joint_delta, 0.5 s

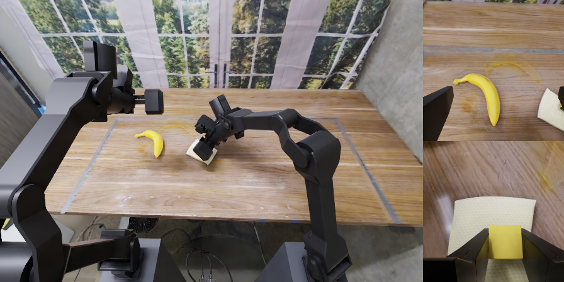R joints 32 120 83 -18 -20 -26, 407 74 45, 28 57 -77, 90 -44 0, 19. L joints 0 69 73 -45 0 -1, 345 248 276, 76 -1 -65, 1 -100 2, 86. Camera -123 15 626, 68 3 -73, 3 -100 -2

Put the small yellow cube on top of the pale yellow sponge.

R500515489524499506527
